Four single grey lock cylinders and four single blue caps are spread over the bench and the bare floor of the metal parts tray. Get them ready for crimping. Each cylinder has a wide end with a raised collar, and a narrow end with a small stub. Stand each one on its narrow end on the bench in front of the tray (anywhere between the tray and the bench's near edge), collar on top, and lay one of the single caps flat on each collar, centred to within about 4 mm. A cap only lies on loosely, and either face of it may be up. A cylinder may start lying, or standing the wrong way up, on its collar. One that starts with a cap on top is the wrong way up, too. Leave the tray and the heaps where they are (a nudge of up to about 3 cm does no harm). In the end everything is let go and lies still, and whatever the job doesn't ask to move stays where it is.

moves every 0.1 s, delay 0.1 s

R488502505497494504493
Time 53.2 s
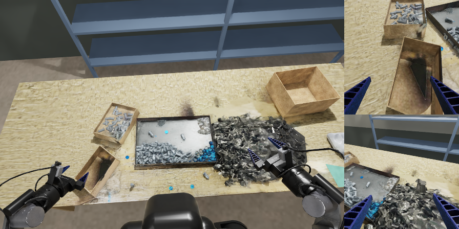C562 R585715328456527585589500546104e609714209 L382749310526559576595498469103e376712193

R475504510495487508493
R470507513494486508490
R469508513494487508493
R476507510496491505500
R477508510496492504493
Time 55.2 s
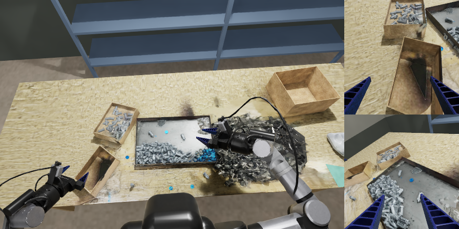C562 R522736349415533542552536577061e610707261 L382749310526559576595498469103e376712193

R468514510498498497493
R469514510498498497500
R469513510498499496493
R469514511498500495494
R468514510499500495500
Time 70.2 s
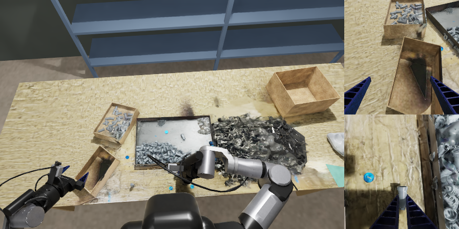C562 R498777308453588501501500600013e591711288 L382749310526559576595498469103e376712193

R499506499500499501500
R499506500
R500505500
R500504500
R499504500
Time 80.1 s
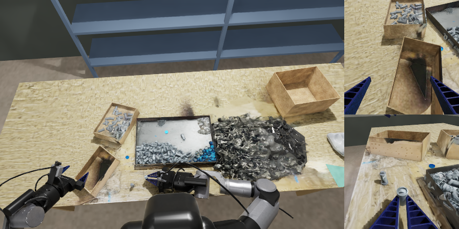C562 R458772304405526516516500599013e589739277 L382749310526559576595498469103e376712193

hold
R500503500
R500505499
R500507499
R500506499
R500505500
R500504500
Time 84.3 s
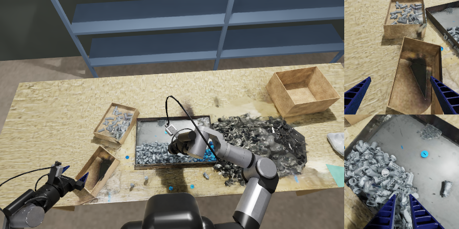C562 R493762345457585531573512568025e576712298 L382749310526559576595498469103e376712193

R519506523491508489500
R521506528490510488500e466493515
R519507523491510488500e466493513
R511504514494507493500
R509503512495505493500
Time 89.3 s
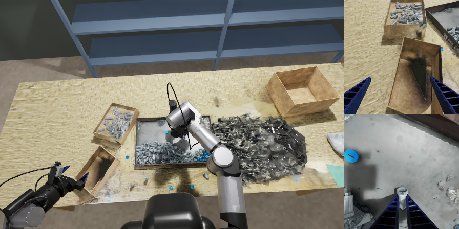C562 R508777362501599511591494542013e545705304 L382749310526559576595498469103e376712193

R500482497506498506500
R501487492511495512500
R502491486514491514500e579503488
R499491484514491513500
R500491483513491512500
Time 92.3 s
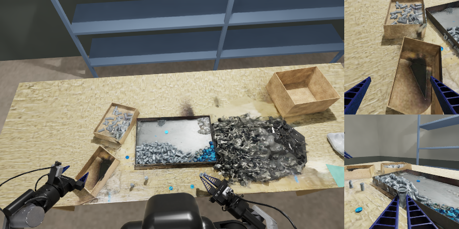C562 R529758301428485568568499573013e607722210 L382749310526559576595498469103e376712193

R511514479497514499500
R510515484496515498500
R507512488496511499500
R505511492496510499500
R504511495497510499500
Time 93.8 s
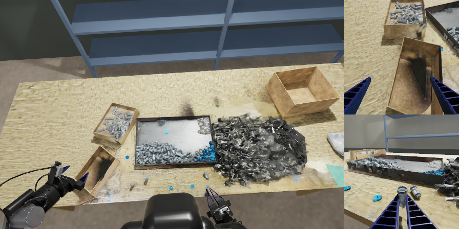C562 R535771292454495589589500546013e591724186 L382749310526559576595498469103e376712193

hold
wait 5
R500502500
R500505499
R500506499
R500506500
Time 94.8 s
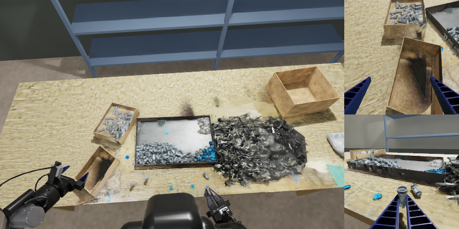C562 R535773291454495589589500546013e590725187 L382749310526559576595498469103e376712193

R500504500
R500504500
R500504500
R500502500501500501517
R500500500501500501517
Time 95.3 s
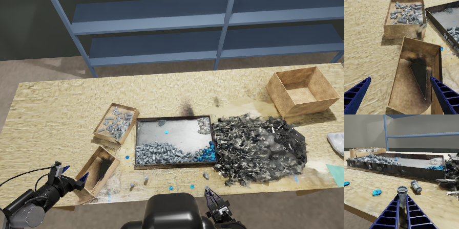C562 R535775292454494589589500546018e590727187 L382749310526559576595498469103e376712193

R500500500500500500511
hold
hold
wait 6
R503494494
R506487488
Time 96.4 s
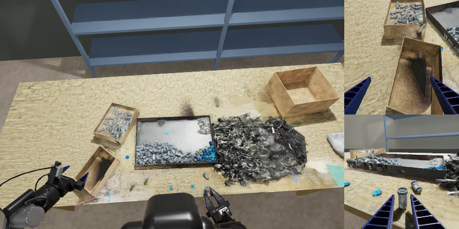C562 R536774291454494589589501546029e591725187 L382749310526559576595498469103e376712193

R509481482
R510477479
R494482488500492502500
R477488498500485503500
R468490503501483503500
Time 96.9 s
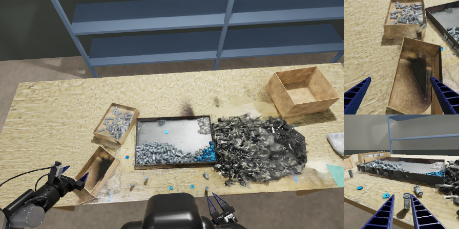C562 R534766284445494583583503555029e595715189 L382749310526559576595498469103e376712193

R465491504500484504500
R475494503500489503500
R474494503501490502500
R467495503500488501500
R467493504500488501500
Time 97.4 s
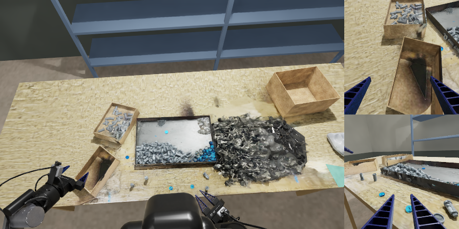C562 R520763285430492570570506571029e603719199 L382749310526559576595498469103e376712193

R467494504500489501500
R465495504500489501500
R466494504501489501500
R466495505501490500500
R464497505500490499500
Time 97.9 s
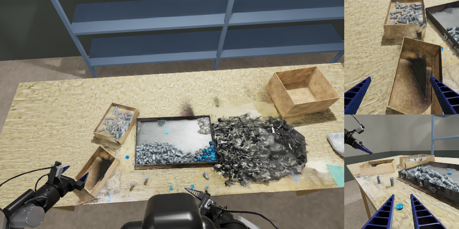C562 R501761287416492554554507584029e606729213 L382749310526559576595498469103e376712193

R465496505500490499500
R466496505500490498500
R464497506500490497500
R465497505501491498500
R465498505501490497500
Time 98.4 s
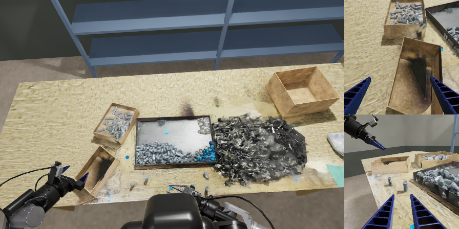C562 R483760289408496539539506592029e605739232 L382749310526559576595498469103e376712193

R465501506500490495500
R467501506500491495500
R466502506500491495500
R465504507500490493500
R468503507501490493500
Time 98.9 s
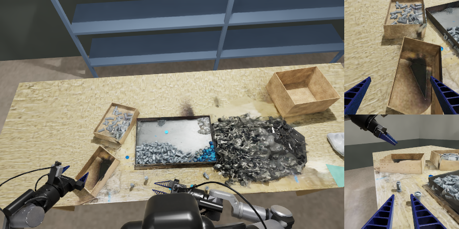C562 R466762292403506523523504597029e598743256 L382749310526559576595498469103e376712193

R471504506501490493500
R475505506500491493500
R479504506501493493500
R484504505501495494500e484488528
R487504504500495495500
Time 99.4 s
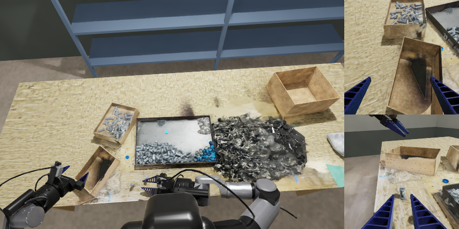C562 R454763294402517509510501600029e589737279 L382749310526559576595498469103e376712193

R490504504500495496500
R492503503501496496500
R493503502501497497500
R494502502500497497500
R494502503500497497500
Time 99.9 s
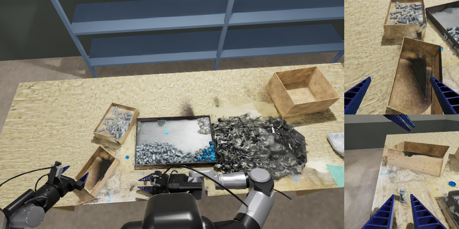C562 R450765295403523503503501600029e584731287 L382749310526559576595498469103e376712193

R494501503500497498500
R495502502500497498500
R497502502
R498501501
hold
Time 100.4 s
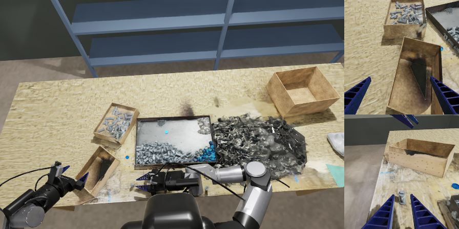C562 R448766296403526499499500600029e579726292 L382749310526559576595498469103e376712193

hold
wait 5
R494507500
R489512500
R489514500
R492512501
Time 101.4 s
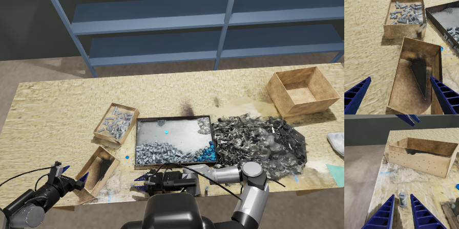C562 R444769295403525499499501600029e577729293 L382749310526559576595498469103e376712193

R493510501
R496506501
R498506501
R498506500
R498506500
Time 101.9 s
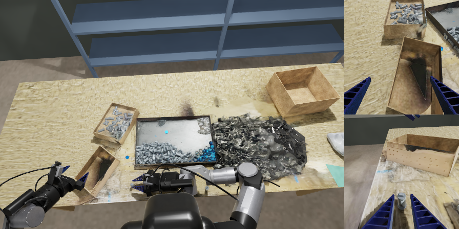C562 R442772296403526499499501600029e574732293 L382749310526559576595498469103e376712193

R498506500
R498506500
R497506499
R499505500
R501504501500501498480
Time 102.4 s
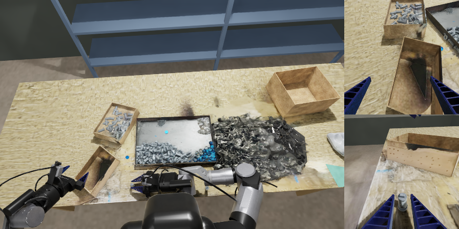C562 R440774295403525499498500600029e572734293 L382749310526559576595498469103e376712193

R501504501499501498480
R501504499499500499488
R501504499
R502504499
R502504499
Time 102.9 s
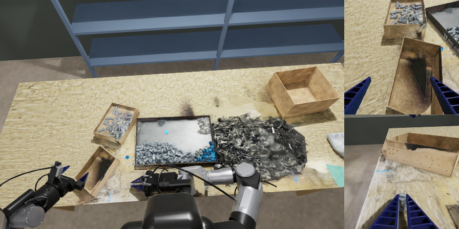C562 R440774296403525499499500600014e572733293 L382749310526559576595498469103e376712193

R501504499500500499505
R501504499
R502504500
R502503500
R501503499
R501503499
R501503499
R501503499
R501503499
R501503499
R501503499
R501503499
R501503499
R501498499
R501492499
R501484500
R500478501
R504482498498500494500
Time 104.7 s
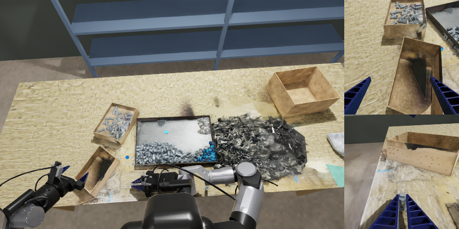C562 R441771295404527499499501600014e572730294 L382749310526559576595498469103e376712193

R509491495496501486500
R512493494497500484500
R514494493497499484500
R516496496497499483500
R517496496497500483500
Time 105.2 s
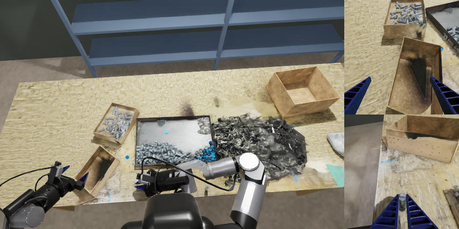C562 R447769293414551497502509600014e570712300 L382749310526559576595498469103e376712193

R518497499498500483500e489465504
R519497499498499483500e489472502
R518496502498500483500
R518496503499500483500
R518497504499499483500
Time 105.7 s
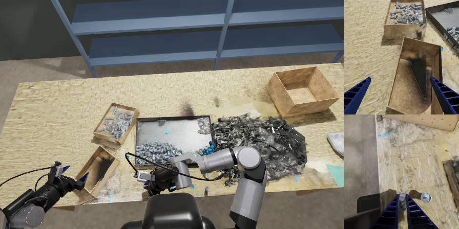C562 R460770293439579493508514599014e563694302 L382749310526559576595498469103e376712193

R518498505499499483500
R518499507500500483500
R517499507501499483500e480493502
R517500508501499483500e477496502
R516499508500499483500
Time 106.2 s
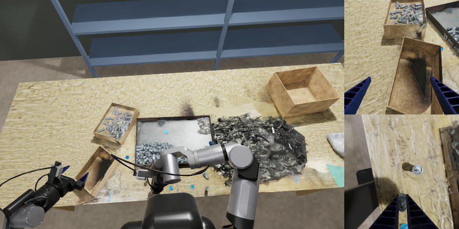C562 R470772295466594492511512599014e553688302 L382749310526559576595498469103e376712193

R515500510501499483500
R514501510501499483500
R514502510501498483500
R513502511502498483500
R512502511502498482500e467509498
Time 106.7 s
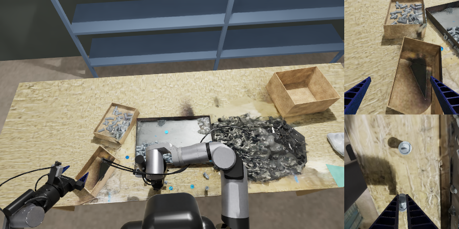C562 R480773300501600493511506599014e538686302 L382749310526559576595498469103e376712193

R510501511502498483500e466513497
R503500506501499491500
R502501507501499491500
R505501508501499488500
R503501506501499490500
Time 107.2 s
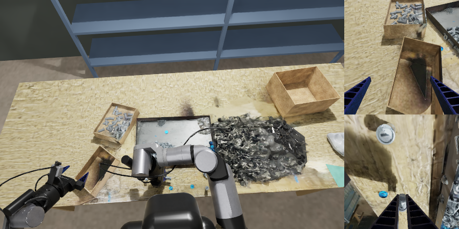C562 R485775304526596496510501600014e525690300 L382749310526559576595498469103e376712193

R500502504501499496500
R498504501
R498505500
R497506500
R497506500
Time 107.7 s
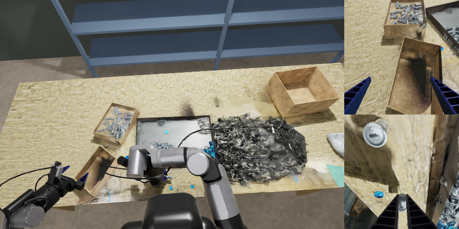C562 R485777305530595497509500600014e520691299 L382749310526559576595498469103e376712193

R498504500
R498502500
R498500500
R498500500
R498500500
R498500500
R498500500
hold
R498503499
R498505499
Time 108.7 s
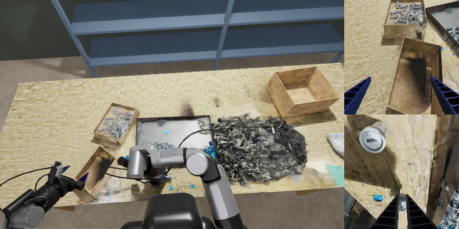C562 R485778305530595497509500600014e520693299 L382749310526559576595498469103e376712193

R499506499
R500505500
R500504500
R500504501
R500504501
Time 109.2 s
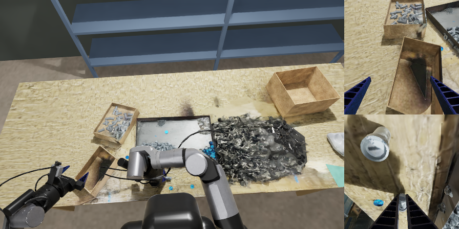C562 R484780305530596497508500600014e519694299 L382749310526559576595498469103e376712193

R500503500500501500516
R500501500500501500516
R500501501501500500511
hold
hold
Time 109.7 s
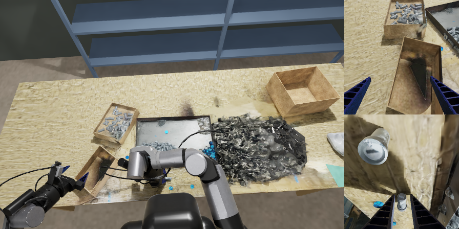C562 R484781304529596497509500600029e519694299 L382749310526559576595498469103e376712193

hold
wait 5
R499493501
R498485501
R496476501
R495471501
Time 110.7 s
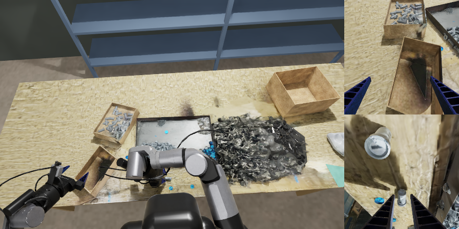C562 R483776304530595498509500600029e522691299 L382749310526559576595498469103e376712193

R498478502501501507500
R502487503501501515500
R506491502501500518500
R506492500501499517500
R506494499501499517500
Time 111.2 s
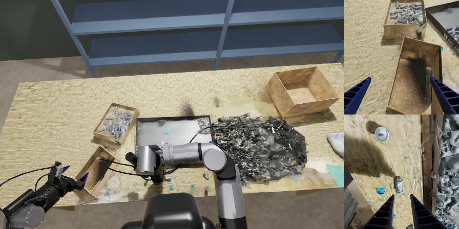C562 R484768306507600499510500600029e538686301 L382749310526559576595498469103e376712193

R506495499502499518500e554506501
R506496498502500518500e554510498
R506497496501500518500
R506498497501500517500
R506500497502500517500
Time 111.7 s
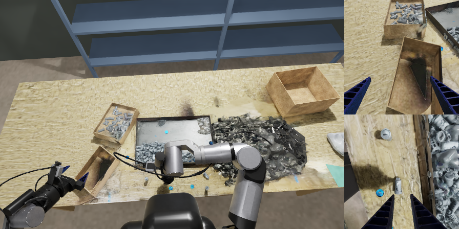C562 R487766306474597502510501600029e565688300 L382749310526559576595498469103e376712193

R506502496502500518500
R506503495502500517500
R505505495502500517500
R504506495501500517500e540520474
R505507495501501516500
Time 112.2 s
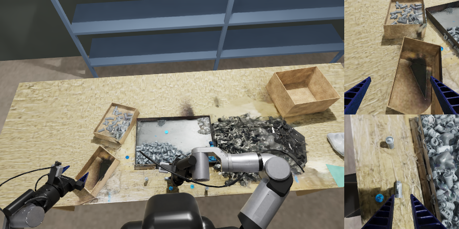C562 R489768306444583505509500600029e587694290 L382749310526559576595498469103e376712193

R503506496501501514500
R503505496501500511500
R502505497501500510500
R501506497501501510500
R502507496500501510500
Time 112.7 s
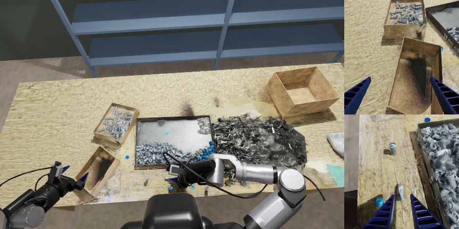C562 R489769305428569507510500600029e598700281 L382749310526559576595498469103e376712193

R502505496500501507500
R502503499
hold
hold
hold
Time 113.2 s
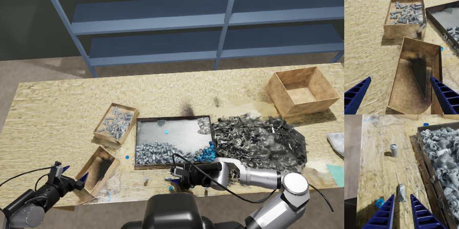C562 R490771304423563508511500599029e601702278 L382749310526559576595498469103e376712193

R497508500
R494513500
R493514500
R494511501
R496509501
R497508501
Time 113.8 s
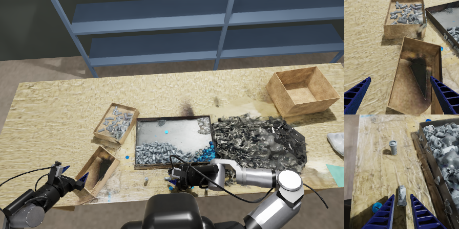C562 R487776304423563508511500599029e599706280 L382749310526559576595498469103e376712193

R498507501500501500500
R498506500
R498506500
R498506500499501500500
R499505501
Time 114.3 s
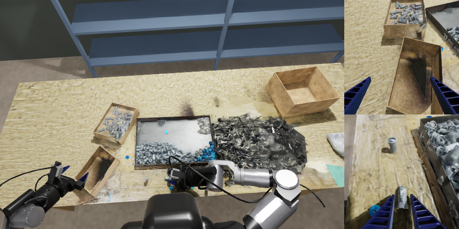C562 R486779304423563509512500599029e598709281 L382749310526559576595498469103e376712193

R499503500500501500480
R500502500500501499480
R500501499500500499488
hold
hold
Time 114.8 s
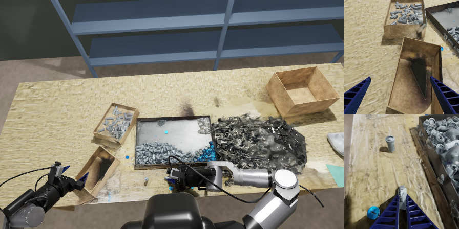C562 R485780304424564510513500599013e598710281 L382749310526559576595498469103e376712193

hold
R500500500500500500506
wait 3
R500494500
R500489500
R500482501
R500479501
R503484502500498493500
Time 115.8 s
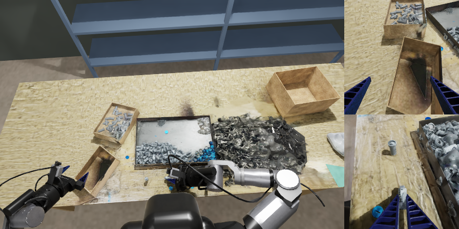C562 R486775304424564509513501599013e597706282 L382749310526559576595498469103e376712193

R507492503500496484500
R508492505501495482500
R509492506500496483500
R511493507500496482500e478491519
R512493507500495482500e475493519
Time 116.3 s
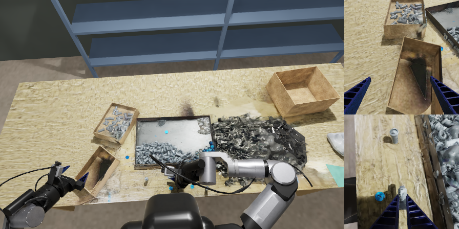C562 R491773304445584504506499600013e590699289 L382749310526559576595498469103e376712193

R512493506500495482500
R513494506501496482500
R514495505501496483500
R516496504500496482500
R516497505500496482500
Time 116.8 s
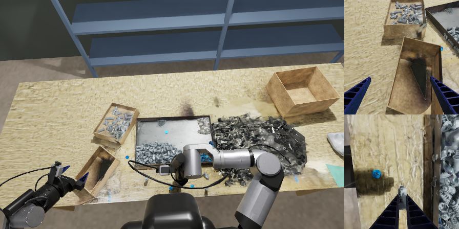C562 R500770306479598501495498600013e574694298 L382749310526559576595498469103e376712193

R516497505501496482500
R517498504502496482500
R516499503502495482500e470496509
R516500503502496481500e468495507
R515501503502496481500
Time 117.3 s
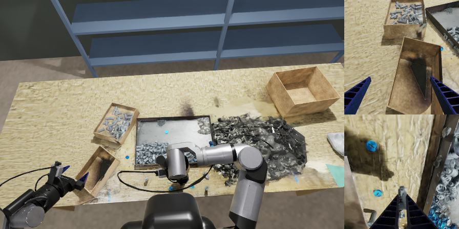C562 R509770307513599504486498599013e559690302 L382749310526559576595498469103e376712193

R515501503503496482500
R514502502503496482500
R513503502503496482500e462488499
R512503502503497482500e459487496
R511502503504497481500
